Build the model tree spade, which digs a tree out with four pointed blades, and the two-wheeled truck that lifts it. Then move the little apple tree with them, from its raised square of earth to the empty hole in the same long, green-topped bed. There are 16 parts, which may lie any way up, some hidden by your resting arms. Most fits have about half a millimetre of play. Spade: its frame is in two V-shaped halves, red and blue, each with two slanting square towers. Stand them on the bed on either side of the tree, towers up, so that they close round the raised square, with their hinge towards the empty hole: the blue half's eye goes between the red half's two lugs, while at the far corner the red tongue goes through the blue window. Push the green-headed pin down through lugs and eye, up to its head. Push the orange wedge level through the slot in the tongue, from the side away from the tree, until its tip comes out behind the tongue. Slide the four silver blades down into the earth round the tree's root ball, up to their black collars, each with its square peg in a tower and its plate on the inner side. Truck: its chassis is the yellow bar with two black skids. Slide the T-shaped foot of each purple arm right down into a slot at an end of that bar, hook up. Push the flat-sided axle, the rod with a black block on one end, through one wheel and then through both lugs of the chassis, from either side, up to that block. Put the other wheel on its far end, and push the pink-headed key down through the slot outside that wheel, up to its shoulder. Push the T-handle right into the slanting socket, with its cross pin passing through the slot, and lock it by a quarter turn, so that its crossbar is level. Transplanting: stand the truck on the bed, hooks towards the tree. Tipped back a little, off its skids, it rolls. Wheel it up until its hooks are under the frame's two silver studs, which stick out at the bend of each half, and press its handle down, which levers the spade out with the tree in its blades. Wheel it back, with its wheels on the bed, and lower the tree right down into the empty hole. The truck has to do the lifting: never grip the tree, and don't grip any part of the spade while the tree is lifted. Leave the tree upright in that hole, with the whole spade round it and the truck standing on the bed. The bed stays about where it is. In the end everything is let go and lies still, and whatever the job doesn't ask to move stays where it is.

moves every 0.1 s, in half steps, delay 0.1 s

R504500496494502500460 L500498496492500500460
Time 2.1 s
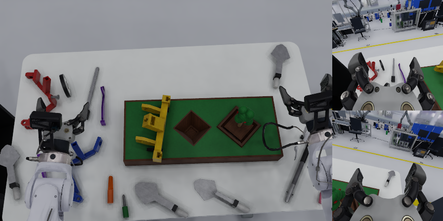C567 R587692356481490598597482517109e609701216 L431699343504492600599515497109e430702202

R508500494486502499460 L500498494484498499460
R515496489478502499460 L499490488476496497460
R519494485472504499467 L499488484470496497467
R521492485470506499479 L499482484468496496479
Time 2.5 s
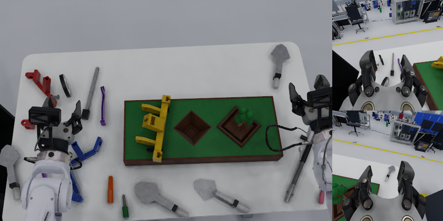C567 R589693354482503598597485518059e611700215 L431699341502508600599513497060e429701201

R521492485468506500491 L499482484466496496491
R521490485468504500500 L499478486468496496500
R521486485468504498500 L499478486468496498500
R523488487468506498500 L499480486466496498500
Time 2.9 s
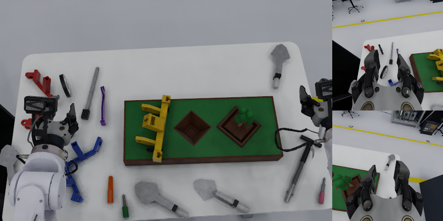C567 R593694351486529595598489518045e615698217 L430698337499535594600509497045e425700205

R521486487468506498500 L499478488466496496500
R521486487466506498500 L501480488466496496500
R521486489468504498500 L501480488464496496500
R521486489468504498500 L501480488464496496500
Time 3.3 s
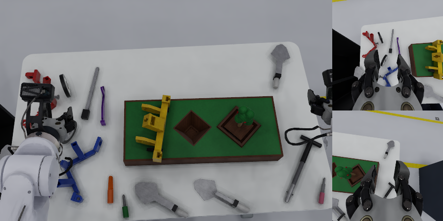C567 R597694347490553584598493516045e619694226 L430697333498560580600506499045e419696216

R523490487466506498500 L498482490466494496500e451448572
R521490489466506498500 L498484490466494496500e391386553
R521492489466506498500e554434553 L495486488464496498500
R521492489466504498500e580402542 L487490483462496502500
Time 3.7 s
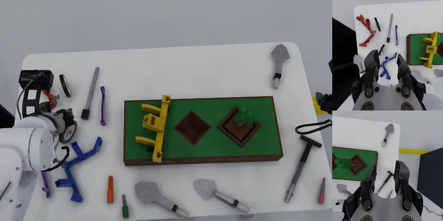C567 R601693343493573568599497513045e625687237 L431694330499579561600501502045e406681229

R527494487466504496500 L493490486462496500500e440352545
R529494487466506496500 L489488487464496500500
R527494487468506496500e555376529 L486486489470494503500
R524494493480504495500e531416518 L490490494482496503500
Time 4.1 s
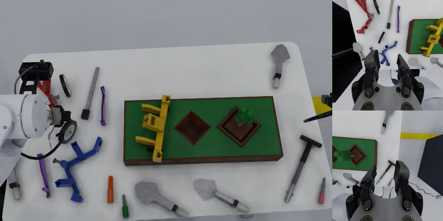C567 R604693340494588547599501511045e639666245 L430692326499593537600499504045e394654237

R522494495484504495500 L490494498488498501500
R512498491482502499500 L494498494488498499500
R516496493482504497500 L494494496488498499500
R514496497488504497500 L496496498490498500500
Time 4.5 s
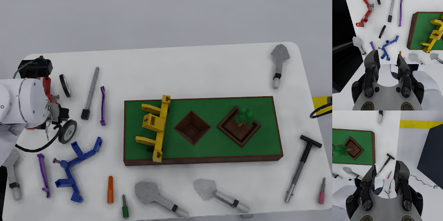C567 R607692338496594534600501509045e643652248 L429691325499596527600500505045e393644241

R514494495486502497500 L498498502
R514496491482502499500 L500500500
R514494497490504498500 Le498476498
R508494502 Le498476498
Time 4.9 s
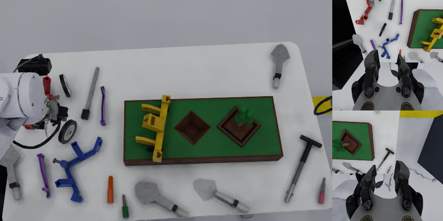C567 R609692336497597524600501507045e643643251 L429691325499597524600500506045e393641242

L494498500
hold
hold
hold
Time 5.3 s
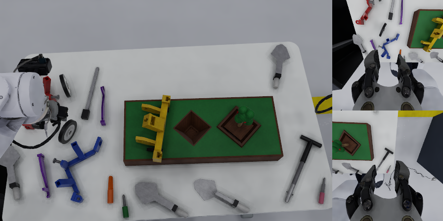C567 R609691336498597524600500507045e643642251 L429691325498597524600500506045e393639242

hold
hold
hold
hold
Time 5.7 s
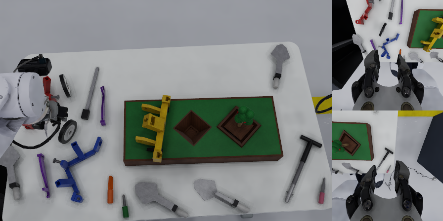C567 R610692336498597524600500506045e643642251 L429691324499597524600500506045e393638242

hold
R490504494502496506500 L494510506500506504494
R481506487503492512500 L485520511500512508494
R471510479507488518500 L475538519497520514500
R461512472509484524500 L469550523497526518500
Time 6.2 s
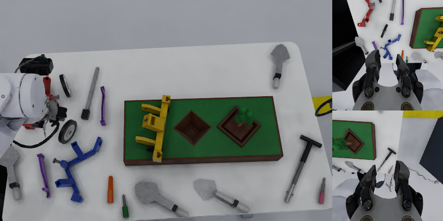C567 R606692335490596526599507511045e645642248 L427693326496597524600504499040e394638243

R458514466509482526500 L467556524497526518500e509492518
R458514466509482526500 L465556524495526518500e511490521
R458516466509484524500 L461554524495528520500
R458516466509484524500 L463554526497528520500
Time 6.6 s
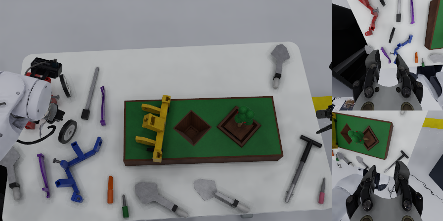C567 R596694329468590530594525525045e648640239 L420704332488596524596517478040e396638246

R458516464509482526500 L465556524495528520500
R460518464509484526500 L465558524495528520500
R467518470505486520500 L463558524497528520500
R473516475503488516500 L463558522495528518500
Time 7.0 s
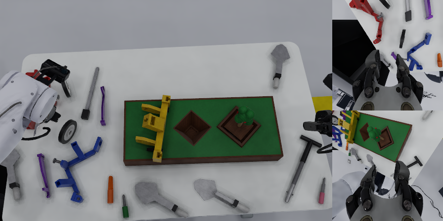C567 R587697323448579531583540538045e650638232 L413714338480594526586530458040e398640250

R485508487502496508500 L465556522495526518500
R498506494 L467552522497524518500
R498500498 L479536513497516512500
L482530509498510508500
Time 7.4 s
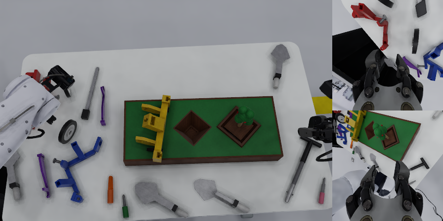C567 R584698321443576530580544541045e650637231 L406724343474592529572539443040e401643254

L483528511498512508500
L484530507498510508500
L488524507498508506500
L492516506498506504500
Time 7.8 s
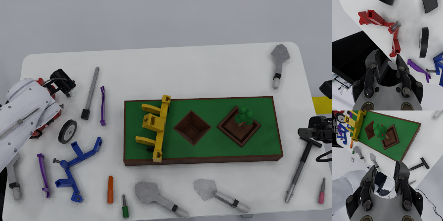C567 R584698320443576530580544541045e650637231 L403729345471591530566542437040e403645256

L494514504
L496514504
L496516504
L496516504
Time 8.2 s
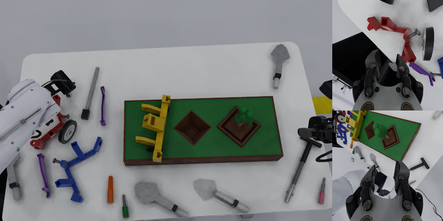C567 R584698320443576530580544541045e650637231 L402732346471591531564542436040e404646257

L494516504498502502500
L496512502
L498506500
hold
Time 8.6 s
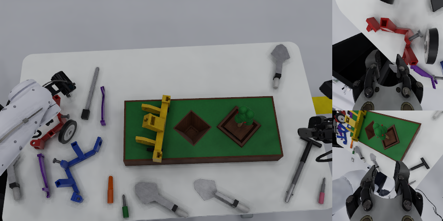C567 R584698320443576530580544541045e650637231 L401734347471591530564542436040e404646258

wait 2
L502500490502504494491
L505498482505508488491
L504494468507512480494
L510490460509516474500
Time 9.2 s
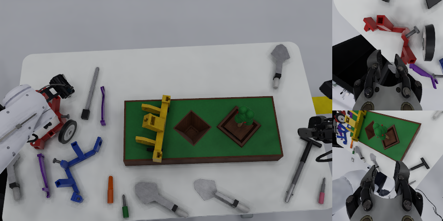C567 R584698320443576530580544541045e650637231 L402734344478592533564540434031e401646253

L508488454509516472500
L512488457509516470500
L510488458509516472500
L506492460507514476500
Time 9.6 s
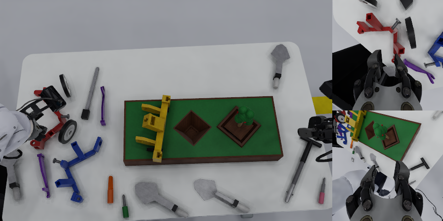C567 R584698320443576530580544541045e650637231 L404732336502591541563531428031e393644240

L505494470505510482500
L507500478505508486500
L509504482505510486500
L505506480505508488500
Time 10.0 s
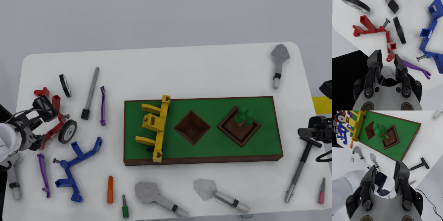C567 R584698320443576530580544541045e650637231 L406732330517588544560526425031e390643232

L497504488502502494500
L500508496
L506512502500502498500
L506514504
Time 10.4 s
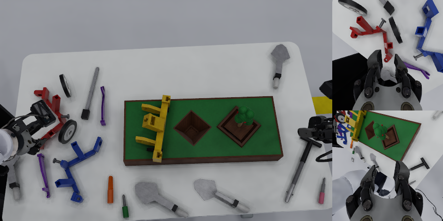C567 R584698320443576530580544541045e650637231 L406733329522586545559525424031e389643230

L502516504
L502508504
hold
hold
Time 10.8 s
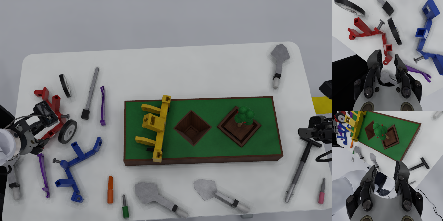C567 R584698320443576530580544541045e650637231 L407735329523586545559524423031e390644231

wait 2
L500506502500500498500
L502510506
L504512504
L504512504
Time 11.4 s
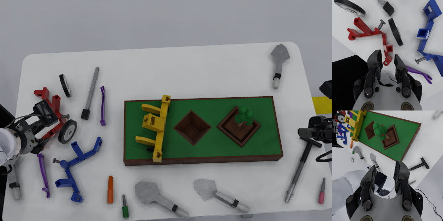C567 R584698320443576530580544541045e650637231 L407736330523586545559524423031e390644232

L504512506
L502510504
L504510504
L502512506
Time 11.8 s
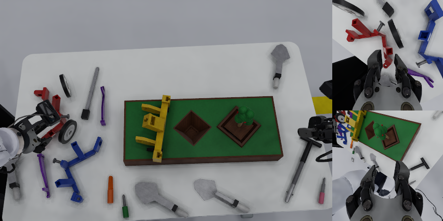C567 R584698320443576530580544541045e650637231 L408738331524586545559524423031e391645234

L504512504
L502512504
L504514506
L504512504
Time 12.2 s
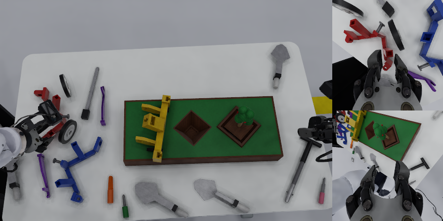C567 R584698320443576530580544541045e650637231 L408740332524586545559524423031e391646236

L502510504
L502512506
L504512506
L504512504
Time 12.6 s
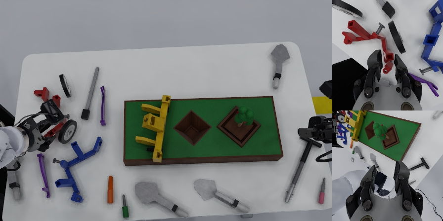C567 R584698320443576530580544541045e650637231 L409742334524586545559524423031e392647238

L502512504
L502510504
L502506502
hold
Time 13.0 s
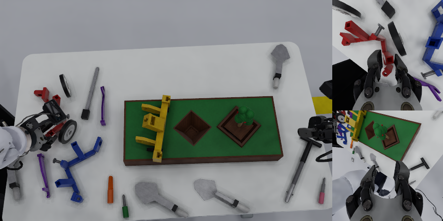C567 R584698320443576530580544541045e650637231 L409744335524586545559524423031e393648239

hold
hold
L500502498500500500470
L500500500500500500470
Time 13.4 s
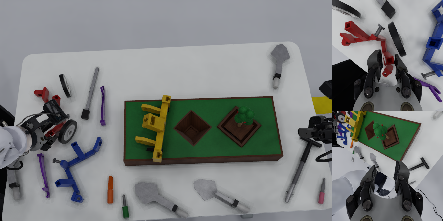C567 R584698320443576530580544541045e650637231 L409744335524586545559524423027e393648240

L500500498500500500478
L500500498500500500478
L500500498500500500478
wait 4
L500486500
L500472500
L500460502
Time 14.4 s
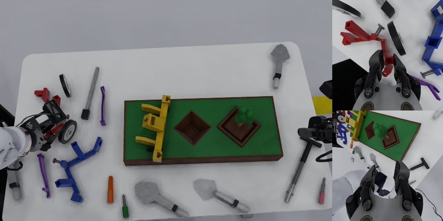C567 R584698320443576530580544541045e650637231 L409743334523586545559524423022e393648239

L504458506502500498479
L504472506502500498481
L502484508502500498481
L500494504500500500481
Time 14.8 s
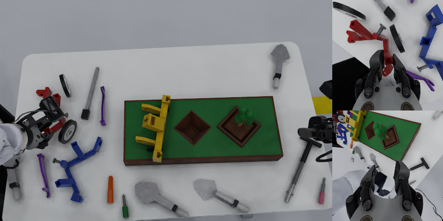C567 R584698320443576530580544541045e650637231 L409738334524586545559524423020e392646237

L500494506
L500494506
L502494506
L502494506
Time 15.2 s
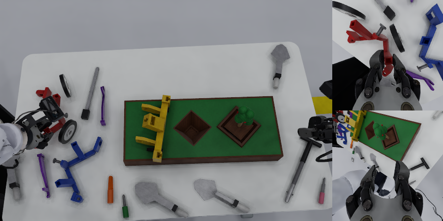C567 R584698320443576530580544541045e650637231 L409738334523586545559524423020e392646237

L502496504
hold
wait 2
L502484504504502500490
L502466508506506502490
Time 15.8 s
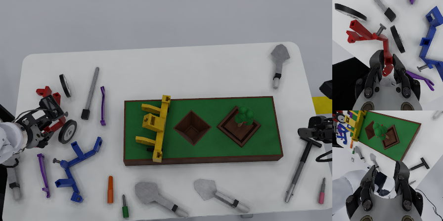C567 R584698320443576530580544541045e650637231 L410737334524586545559524423020e392645237

L503436520514510505490
L505414530520512509490
L531416519520518507490
L556426505516526505490
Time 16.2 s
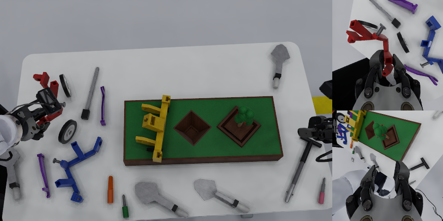C567 R584698320443576530580544541045e650637231 L411724339523582552552535422020e390642234

L570452491508526500490
L569466487506522498490
L569476481504524498490
L543484486502516498490
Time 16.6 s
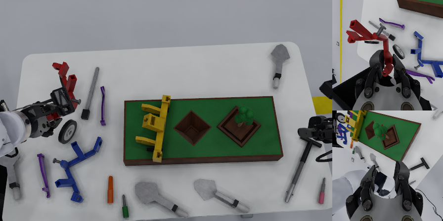C567 R584698320443576530580544541045e650637231 L424715337532579552537540416020e389640231

L545484488502514498490
L557484483502518498490
L573480479502522496490
L549486486502514498490
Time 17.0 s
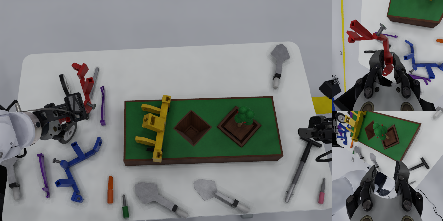C567 R584698320443576530580544541045e650637231 L435711334539578549528541413020e389640231

L549486486502514498490e500510500
L559486483502518498490e502510504
L573486477502522496490
L551490484502516498490
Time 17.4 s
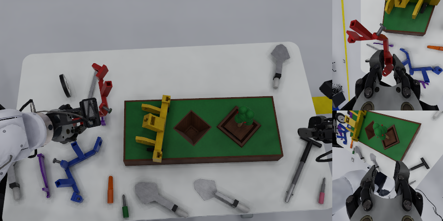C567 R584698320443576530580544541045e650637231 L446708331546577545518542411020e389641231

L549490486502516496490
L561486485504520496490
L575484480504524496490
L551490486504516496490
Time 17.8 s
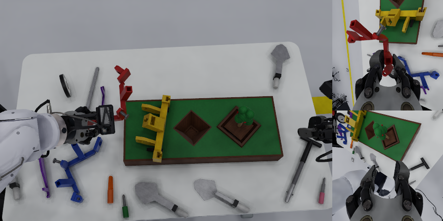C567 R584698320443576530580544541045e650637231 L458706328553575540507543410020e390641234

L549490488504514496490
L559490485504518496490
L575486480506524494490
L549492486504516496490
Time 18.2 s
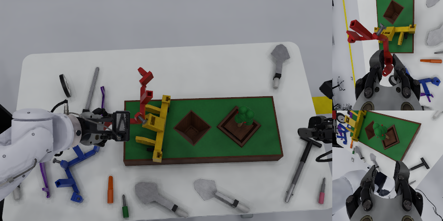C567 R584698320443576530580544541045e650637231 L470703325560572535497546411020e391642237

L549494486504516496490
L561492485506520496490
L575490482506524496490
L549492486504516498490
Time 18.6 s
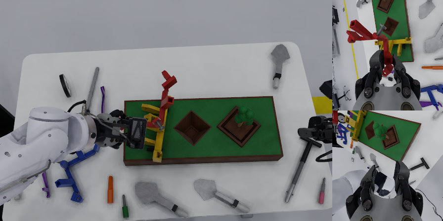C567 R584698320443576530580544541045e650637231 L481702323566569530486550414020e393642242

L549496484502516498490
L561496483502522498490
L573496479502524498490
L545498490504514500490
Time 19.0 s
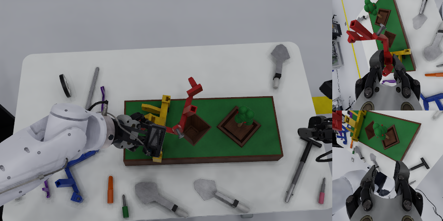C567 R584698320443576530580544541045e650637231 L494700319571567521475552418020e397643248

L545500488502516500490
L559500485502522502490
L571502479500524502490
L545502488500514502490
